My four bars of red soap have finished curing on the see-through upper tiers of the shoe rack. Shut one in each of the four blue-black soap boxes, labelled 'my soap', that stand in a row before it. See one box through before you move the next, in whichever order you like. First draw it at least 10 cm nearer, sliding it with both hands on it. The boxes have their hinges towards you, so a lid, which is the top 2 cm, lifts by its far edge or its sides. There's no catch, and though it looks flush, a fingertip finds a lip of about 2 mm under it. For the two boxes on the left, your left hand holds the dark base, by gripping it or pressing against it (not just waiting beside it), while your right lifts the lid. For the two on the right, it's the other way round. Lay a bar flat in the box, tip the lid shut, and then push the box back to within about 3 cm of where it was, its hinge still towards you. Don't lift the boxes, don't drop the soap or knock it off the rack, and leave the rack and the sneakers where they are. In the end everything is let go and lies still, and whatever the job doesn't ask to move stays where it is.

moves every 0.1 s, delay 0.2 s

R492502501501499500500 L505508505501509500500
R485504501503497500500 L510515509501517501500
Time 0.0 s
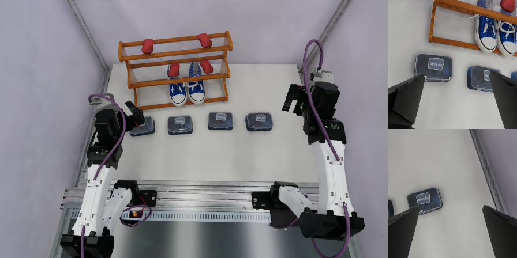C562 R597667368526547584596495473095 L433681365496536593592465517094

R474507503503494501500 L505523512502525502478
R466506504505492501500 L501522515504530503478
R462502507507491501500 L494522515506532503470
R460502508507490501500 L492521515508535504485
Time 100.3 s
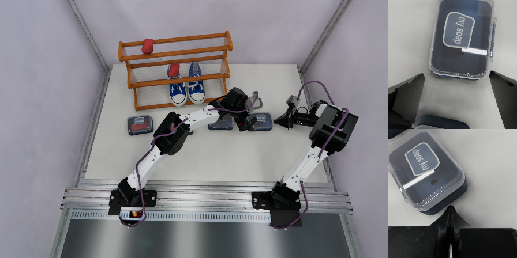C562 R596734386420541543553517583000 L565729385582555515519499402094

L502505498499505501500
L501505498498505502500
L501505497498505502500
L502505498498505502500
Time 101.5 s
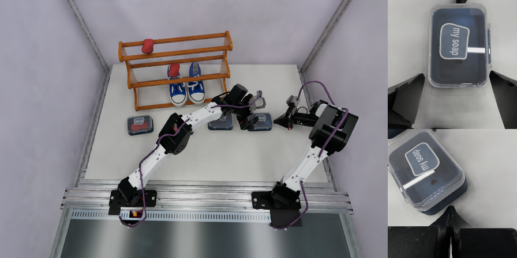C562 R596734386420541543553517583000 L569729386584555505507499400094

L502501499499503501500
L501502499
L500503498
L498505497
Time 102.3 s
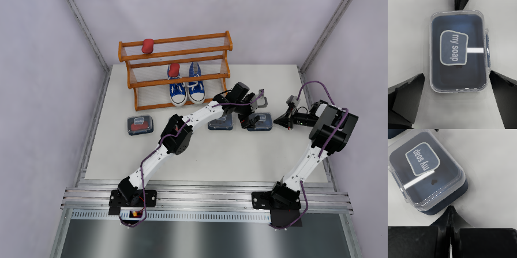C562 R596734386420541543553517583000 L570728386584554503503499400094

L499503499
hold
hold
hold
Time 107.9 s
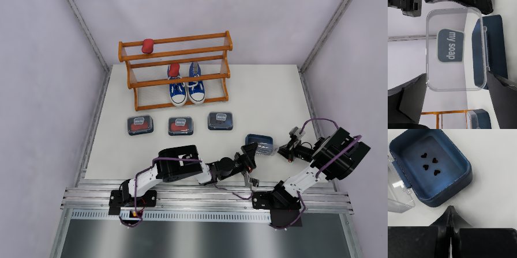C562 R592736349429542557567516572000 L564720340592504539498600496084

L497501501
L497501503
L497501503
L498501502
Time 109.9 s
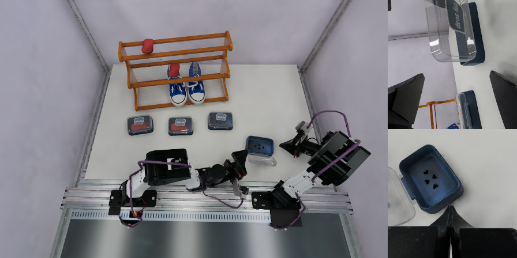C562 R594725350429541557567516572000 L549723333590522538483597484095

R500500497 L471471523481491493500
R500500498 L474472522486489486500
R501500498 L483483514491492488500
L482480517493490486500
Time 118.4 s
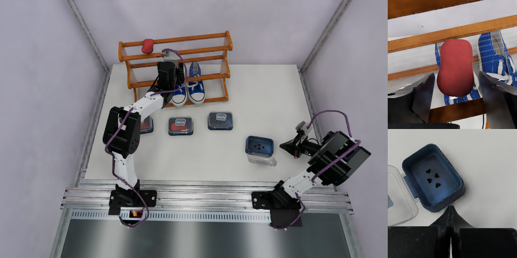C562 R594725349429541556567516573000 L472696435506527596600500494050

L500502499499500500479
L500502499499500500479
L498491494498500501490
L497480489497499501490
L497470485497499502490
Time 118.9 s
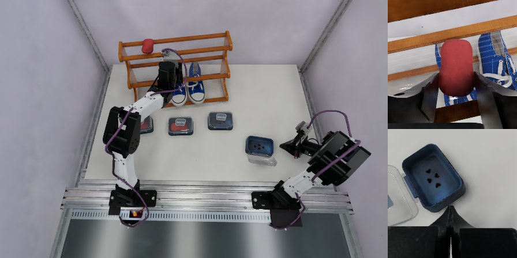C562 R594725349429541556567516573000 L472696435506528596600500494051

L496461481497499501490
L495461472500497500490
L496461466503496499490
L502461459506502498490
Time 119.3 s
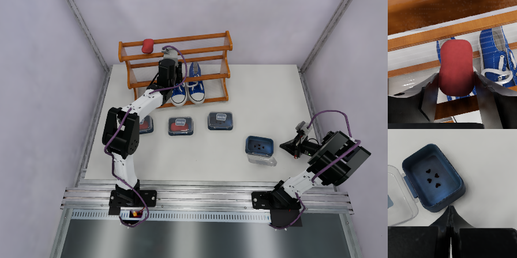C562 R594725349429541556567516573000 L471694432505535594600503494051

L508468454507509498490
L513480449505516499490
L515486449504521499490
L520490450504523499490
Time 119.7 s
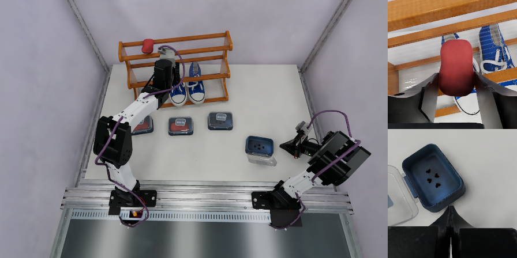C562 R594725349429541556567516573000 L469687421508533594600503491051

L526492451504525499490
L531495456504524499490
L536498459504523499490
L541503464504522500490
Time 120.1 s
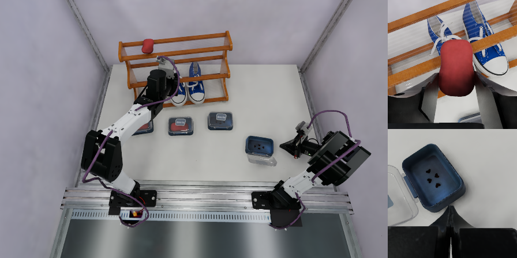C562 R594725349429541556567516573000 L472688408525535590596503472051

L544507468503521500490
L544511472502521500490
L544513474502521500490
L544514474502521500490
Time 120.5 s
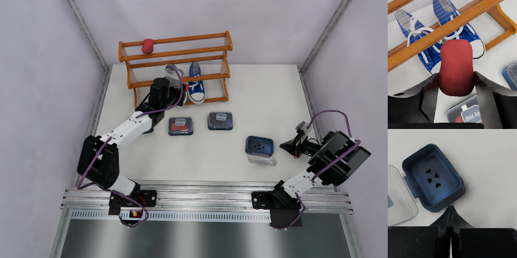C562 R594725349429541556567516573000 L483692399542537583589503454051

L545516473501521500490
L547518472501521500490
L546518472500521500490
L547513474502521499490
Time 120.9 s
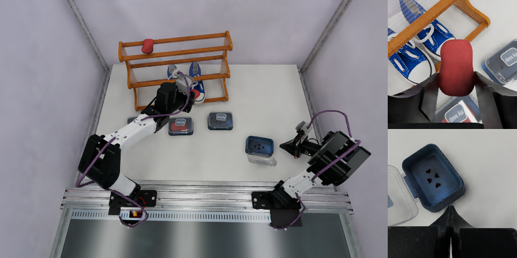C562 R594725349429541556567516573000 L495695393556538574579503439051

L547507475503521499490
L548503476503521498490
L549499476504521497490
L550498477504522497490
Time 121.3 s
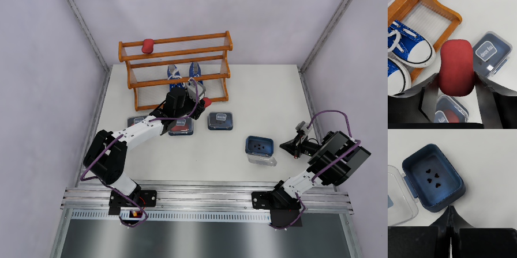C562 R594725349429541556567516573000 L507701386567540562567503426051

L550496477504522497490
L550498476504522497490
L549500474503522497490
L547504472502522498490
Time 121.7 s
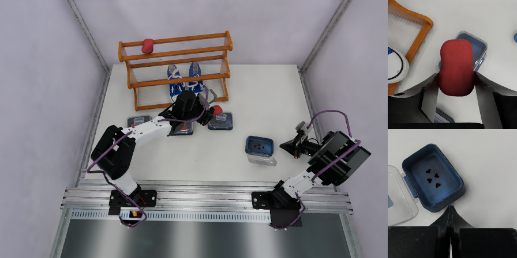C562 R594725349429541556567516573000 L519705380577542548552502415051

L546507471500522498490
L544508470500522499490
L543509468499522500490
L543510467499522500490
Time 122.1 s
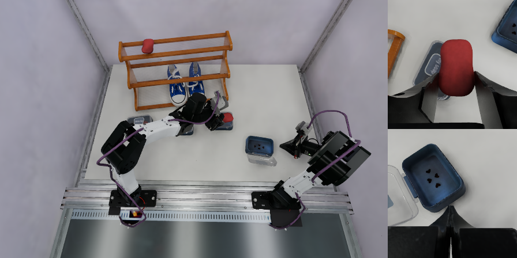C562 R594725349429541556567516573000 L531709374584543533536501407051

L543510466498522500490
L542511466498522500490
L541512465498522501490
L540512465498523501490
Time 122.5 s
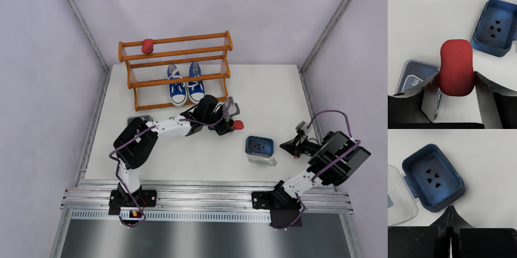C562 R594725349429541556567516573000 L543714367588545517519500402051

L539512464497523501490
L527507470497518500490
L523508471497516500490
L520506472497515500490
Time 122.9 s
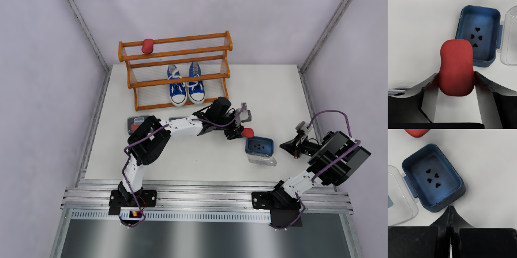C562 R594725349429541556567516573000 L554718361589547500501498400051

L523504474498515500490
L519503476498513500490
L516501479498511499490
L514499484499509498490
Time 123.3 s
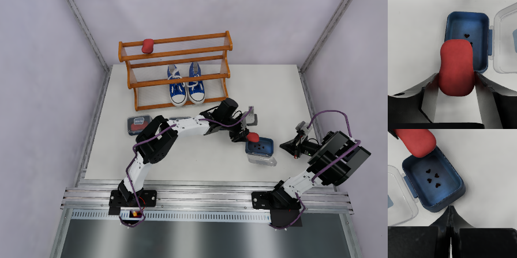C562 R594725349429541556567516573000 L560721358588547492492497400051

L515496488500508497490
L514496488500507497490
L514496487500507497490
L514495486500507497490
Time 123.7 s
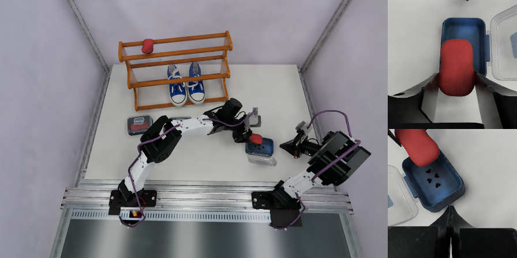C562 R594725349429541556567516573000 L563721358588546489489498401051

L514495487500507497490
L512496487500506498490
L509497486499506498490
L506498485499505499490
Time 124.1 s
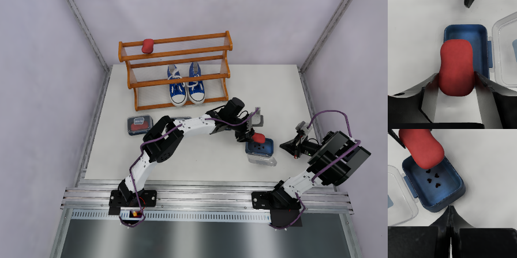C562 R594725349429541556567516573000 L565720358589545488487499401051

L505498485498505499490
L505498485499505499490
L505498486499505499490
L504498487499505499490
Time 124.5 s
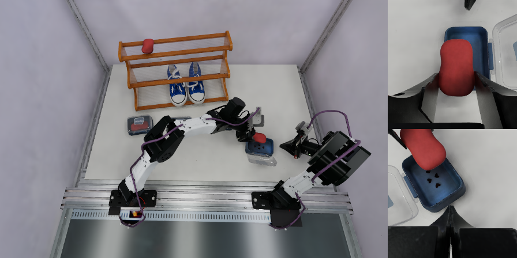C562 R594725349429541556567516573000 L566720358589545488486499401051

L503498491499503499490
L501499496
hold
L499500502
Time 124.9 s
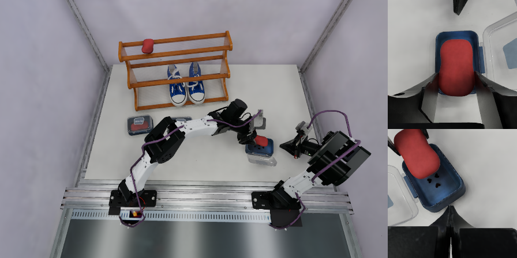C562 R594725349429541556567516573000 L567720354588544483482498402051

L499500502
L499500502
L499500502
L499500502
hold
L507505503501498499490
L515510505502497497490
L520518505502496498490
L522525504501496499490
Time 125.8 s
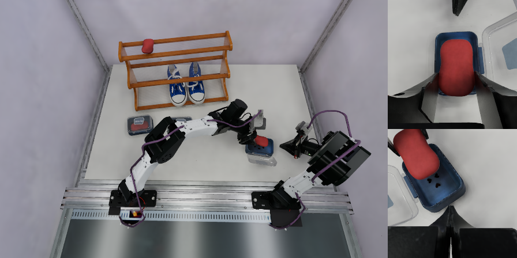C562 R594725349429541556567516573000 L568720354589543484482499402051

L519525500501496500490
L516522499501497500490
L512510501501497499514
L509502504501497498507
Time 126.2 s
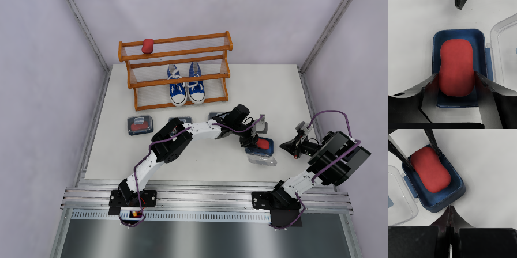C562 R594725349429541556567516573000 L572730353588544484483498402051

L506499505501497499506
L504501505500497500500
L502503504500497501500
L502504503500497502500
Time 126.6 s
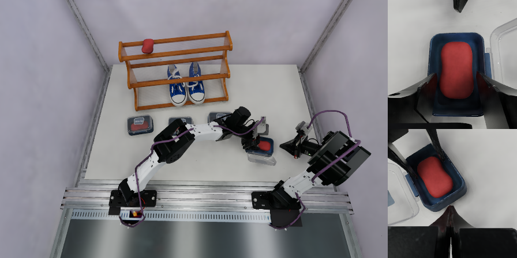C562 R594725349429541556567516573000 L574730353589542484483500402057

L501505503500497502500
L496491500499498503500
L491478498498499504500
L482476499500499505505
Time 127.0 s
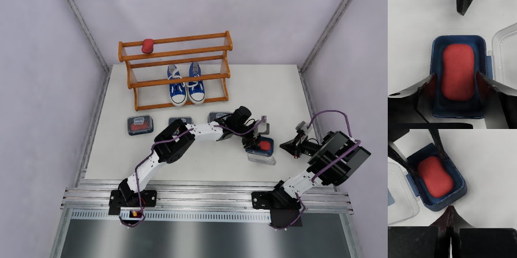C562 R594725349429541556567516573000 L575729354590542486484500401057

L475472500503500504505
L470459506511500497518
L466450508518501491515
L459457507521501490530
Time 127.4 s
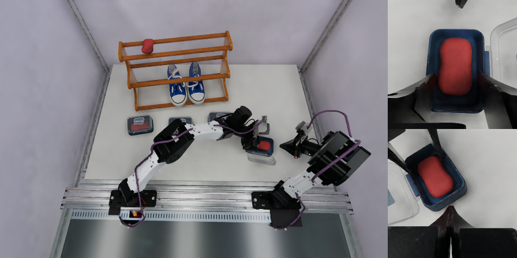C562 R594725349429541556567516573000 L571728353587546486485499401065

L456463507523500490520
L462471495525499491514
L469475484528498491500
L480478475528498492500
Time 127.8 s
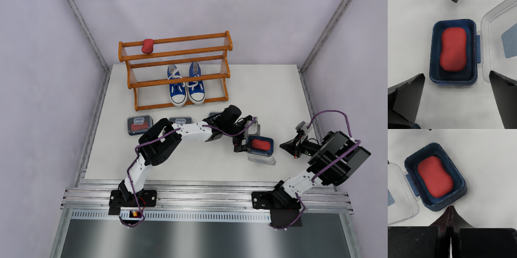C562 R594725349429541556567516573000 L559722352590544493485514402094

R500499500 L487480470528497492500
R502505497496507498500 L504486470523499493500
R504510495491513496500 L514492476517499495500
R506511492488519494500 L519496485511500499500
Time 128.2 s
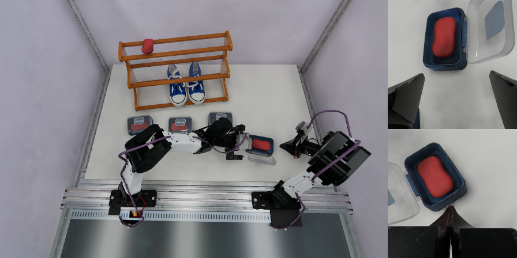C562 R594725349429542557567517572000 L554722342591541502487534407094

R509512489485522493500 L517503489505500502500
R510513488483523492500 L513493497502502503500
R509515487482524492500 L508480502501504502500
R509515485481525492500 L502476508499505502500
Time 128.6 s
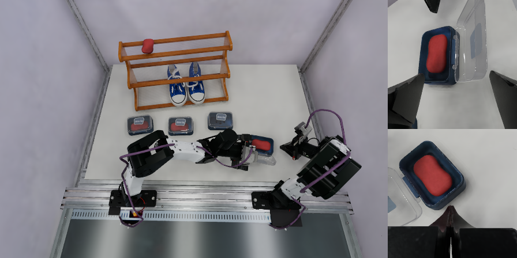C562 R594725347442550564580517558000 L561720337592539504486541410094

R510515485481526492500 L501478510497506502500
R511515484482527492500 L498488516493505504500
R512515484482528492500 L496495523489504506500
R513516483482528491500 L497501529486503507500
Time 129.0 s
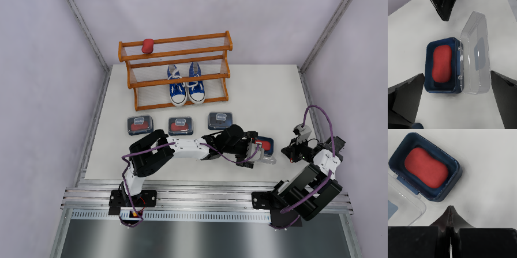C562 R595725343461562568591517537000 L564714339592540500484539409094

R514515483482529491500 L497508530483503508500
R513516480481529491500 L497512533483503507500
R513517477480530491500 L497512535484503506500
R515514478481531490500 L496511533485503505500
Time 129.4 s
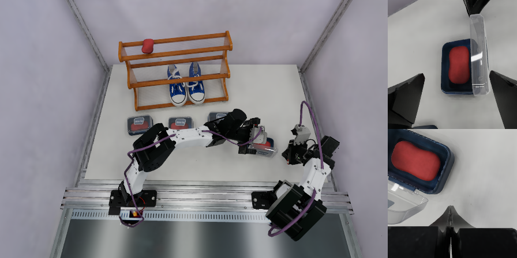C562 R596726339481573566598513514000 L567711351591541496483529406094

R516512478482531490500 L496510531486502505500
R513506483486525490500 L485504518486503504500
R509501488489518491500 L475498507486503503500
R509499493493512493500 L467498495485504503500
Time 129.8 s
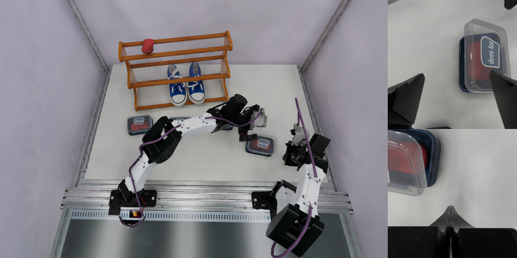C562 R596727334499582557599507491000 L568713365590543494484520403094

R511498497496509494500 L466496492485504502500
R514496501498508494500 L466494488486504502500
R514495504500506494500 L468490486487504501500
R513494505501504494500 L476483487491504500500
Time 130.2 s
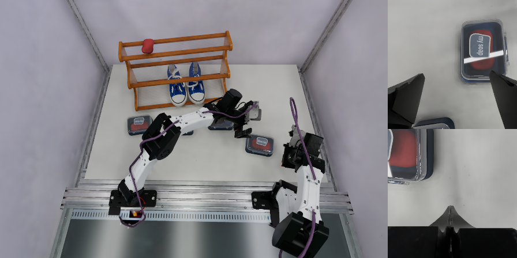C562 R595729331504586551599505485000 L561717366589545488483508402094

R512495506501503494500 L480479490494503499500
R510495506501503495500 L481481492496503499500
R508497505501502496500 L480483494496502499500
R505497505502501497500 L478484495496502499500
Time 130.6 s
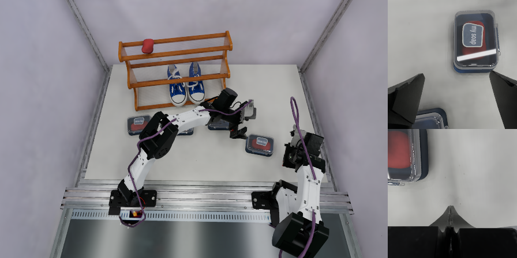C562 R597728332508586551598502481000 L558716365588545485482502402094

R503499504 L478485496496502499500
R501499503 L479485495497502499500
L482485494497502499500
L484485492498503499500
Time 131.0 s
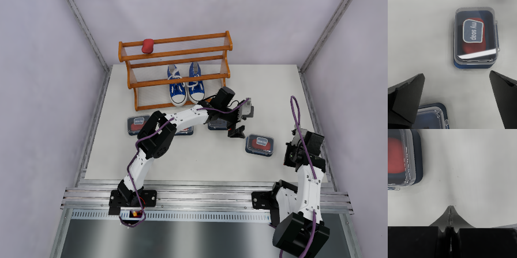C562 R599727333511585552598499480000 L555716367588545485483500401094

R498501500 L487484491498503499500
R498501499 L487484491498503499500
R499501499 L488484492498503498500
R499501499 L488484492499503498500
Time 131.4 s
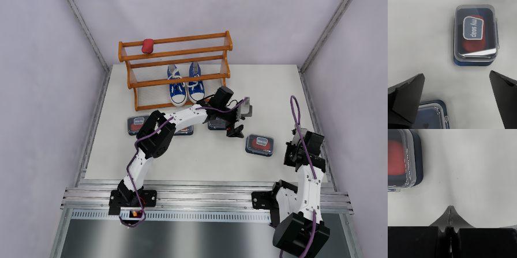C562 R599727333511585552598499481000 L554716367588545485483499401094

R499502498 L490484493
R499501499 L493488496
R499501499 L497495497
R499502498 L499503498
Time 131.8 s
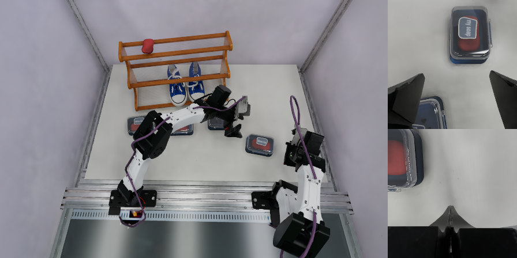C562 R598727333511585552598499481000 L552711365588543483482498402094

R499501499 L499509499
R499501499 L500507500
R499502498 L501506501
R500501499 L501505501
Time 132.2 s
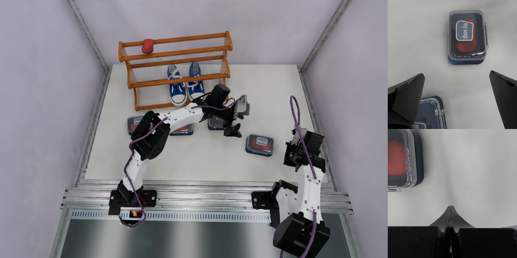C562 R598727333511585552598499480000 L551711365588543482480499402094

R500501499 L501505501
R499502499 L501505501
R500501499 L501505501
L501504501
L501504501
R493505498499504500514 L490509509501494505500
R487509498498509500514 L478514517502489510500
R476512502499511499532 L466517522502485513500
R471513505500514498520 L456515526502483515500
R469509511502514498532 L452507526503483514500
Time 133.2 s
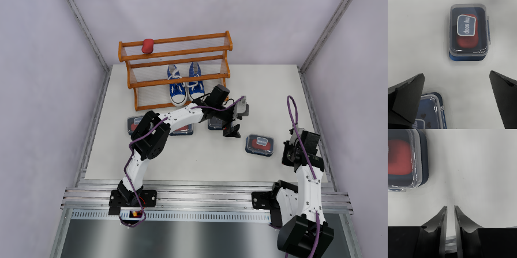C562 R593728333510586550598500481018 L548716367586549486486497401094

R469504515504514498519 L452497525504484513500
R470500520506513500532 L453491523505485512500
R470495523508511501519 L453492522505485512500
R472492530510507501519 L452496521504485513500
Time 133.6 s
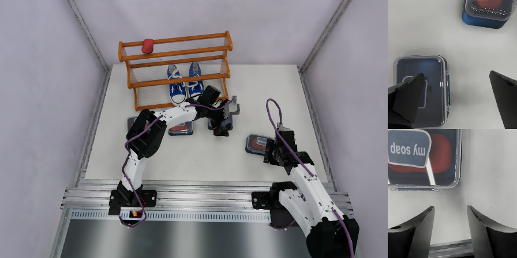C562 R580732335510587548598499480054 L534722374579561498501495400094

R473489536510502502506 L451499520503484514500
R481490540509499502500 L451500520502484514500
R489492541507498502500 L451500520502484514500
R498491547509501501500 L461495520503488511500
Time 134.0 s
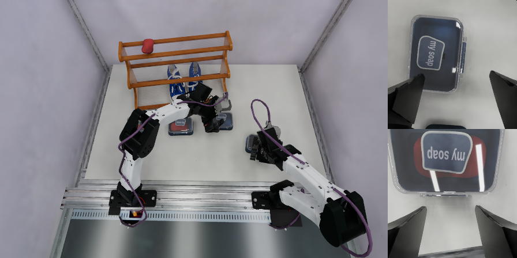C562 R571733340510587549598500480073 L521725380570570509516497401094

R503489554511502501500 L470494520503493509500
R505487560513499500500 L486490510501501504500
R506485563514496500500 L500486502500507499500
R506484564515490500500 L506485501501507497500
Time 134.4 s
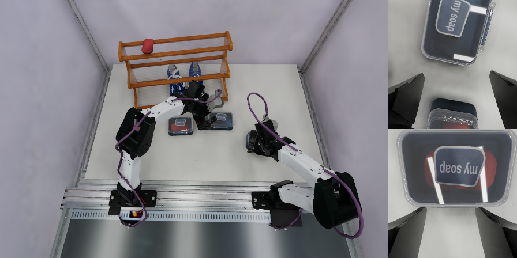C562 R572734350510586550598501478073 L511727384562577514524499403094

R506484564515486499500 L507490500500505497500
R506483564515480499500 L504494500500503498500
R504483563515476499500 L504494502
R505483555514477499500 L504493503
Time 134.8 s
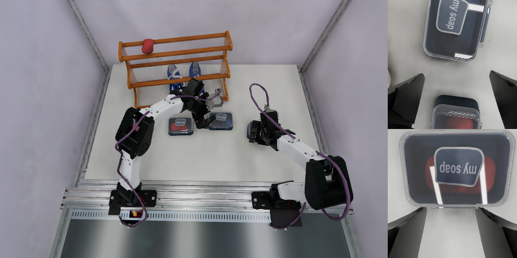C562 R575734364506583556599502485073 L512724384563576512520499402094

R506483545513479499500 L504494503
R506486517507487498500 L504494503
R507490494502493498500 L503496502
R503487482501490499500
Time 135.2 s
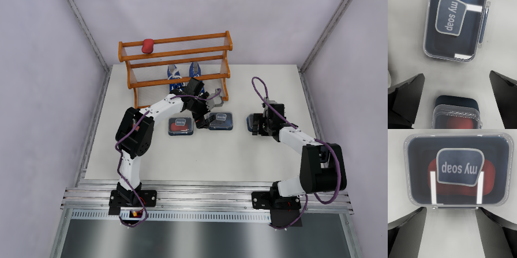C562 R578734374497579561600503502073 L512723384564576512519500402094

R500484474501485501500
R496474481503479503500
R492467491505474504500
R491474497504479503500
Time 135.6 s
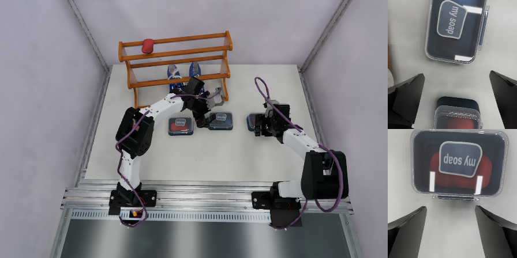C562 R579729370490578562599503511073 L513723384565575511518499402094

R490473502506477503500
R489472503507475503500
R488474505507473504500
R486475509507472504500
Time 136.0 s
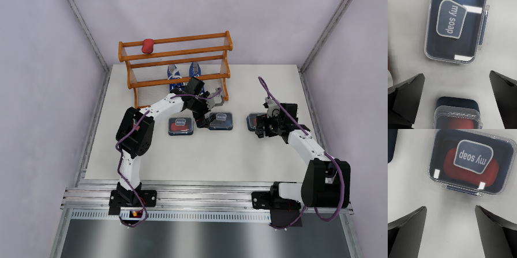C562 R577724369476577559595507530073 L513723384565575511518499402094

R479480512507470505500
R475486512506470505500
R472490511506469505490
R471490510507469505490
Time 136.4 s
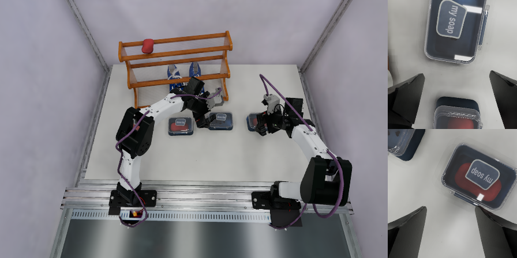C562 R573719372459572555585508553073 L513723384565575511518499402094

R470491511508469505483
R469494510508469506490
R469497508507469506482
R469498507506469507488
